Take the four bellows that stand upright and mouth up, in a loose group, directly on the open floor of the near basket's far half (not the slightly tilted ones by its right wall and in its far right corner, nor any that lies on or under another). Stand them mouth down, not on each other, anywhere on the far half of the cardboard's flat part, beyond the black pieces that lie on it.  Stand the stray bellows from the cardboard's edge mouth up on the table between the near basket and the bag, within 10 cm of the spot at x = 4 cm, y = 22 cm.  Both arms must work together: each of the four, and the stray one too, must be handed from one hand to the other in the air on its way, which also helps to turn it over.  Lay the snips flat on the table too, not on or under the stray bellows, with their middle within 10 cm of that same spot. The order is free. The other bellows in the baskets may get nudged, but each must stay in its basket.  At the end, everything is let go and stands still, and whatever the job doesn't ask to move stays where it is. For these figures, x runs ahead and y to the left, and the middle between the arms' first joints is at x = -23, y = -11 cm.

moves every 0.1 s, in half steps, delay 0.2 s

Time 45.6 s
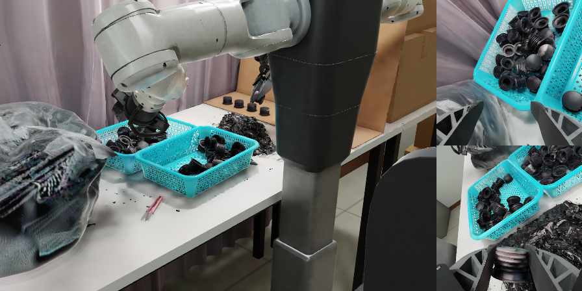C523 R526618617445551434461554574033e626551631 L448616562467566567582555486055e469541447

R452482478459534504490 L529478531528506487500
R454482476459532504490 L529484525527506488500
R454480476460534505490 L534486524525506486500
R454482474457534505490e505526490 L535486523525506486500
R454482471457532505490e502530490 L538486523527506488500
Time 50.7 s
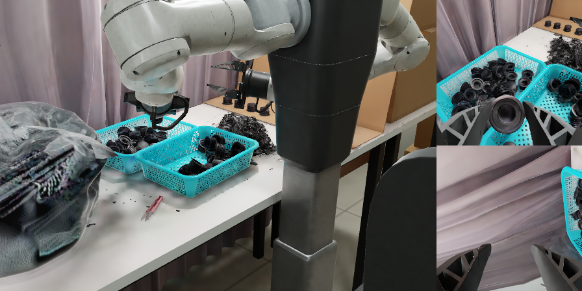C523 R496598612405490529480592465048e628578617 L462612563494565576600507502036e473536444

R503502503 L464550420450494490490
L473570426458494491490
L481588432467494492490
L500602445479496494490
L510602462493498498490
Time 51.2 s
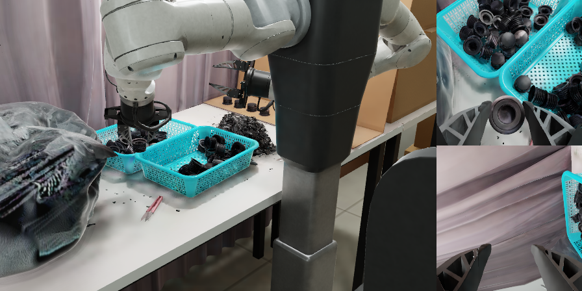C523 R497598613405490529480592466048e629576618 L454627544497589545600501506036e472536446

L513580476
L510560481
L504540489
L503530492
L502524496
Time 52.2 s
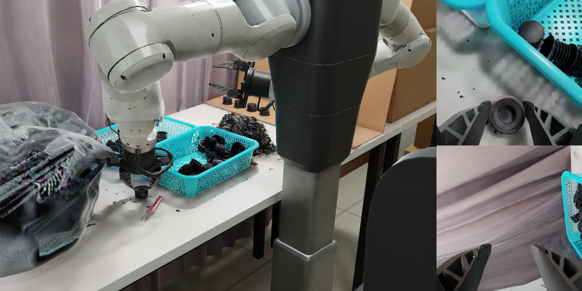C523 R497599613405490529480592465048e629576618 L455649539497590543600500507045e467542450

L505486496
L506470495
L506444498
L509428498
L506442500
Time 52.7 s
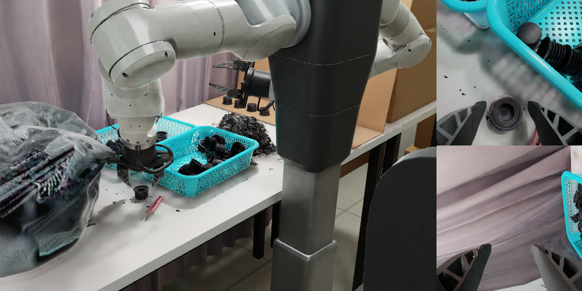C523 R497599613405490529480592465048e629576618 L456644537497591542600500507049e469539448

L507462502
L506482500
L501492502e500488503
Le497490503
hold
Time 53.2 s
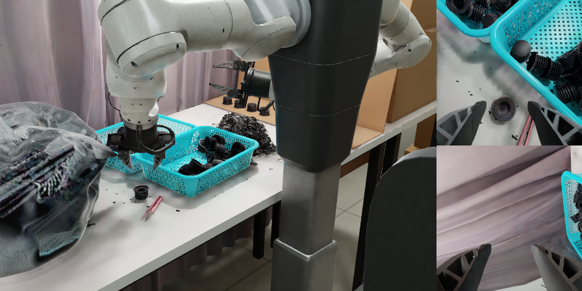C523 R497599613405490529480592465048e629576618 L457635538497591542600500507049e472535445

hold
hold
hold
hold
hold
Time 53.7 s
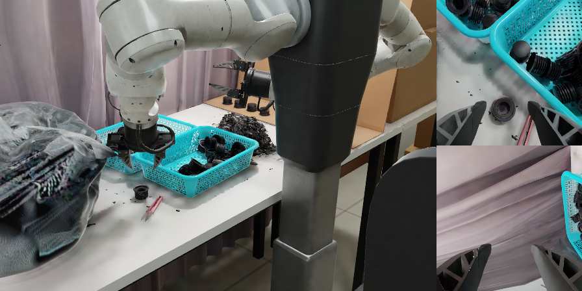C523 R497599613405490529480592465048e629576618 L457635537497591542600500507049e472534446

hold
hold
hold
hold
hold
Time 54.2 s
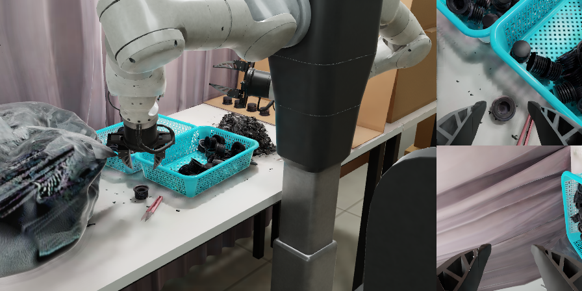C523 R497599613405490529480592465048e629576618 L457635537497591542600500507049e472534446

hold
hold
hold
hold
hold
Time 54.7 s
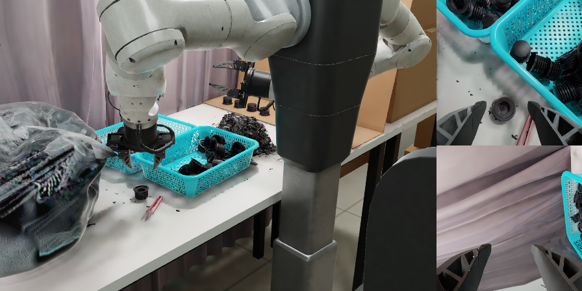C523 R497599613405490529480592465048e629576618 L457635537497591542600500507049e472534446

done
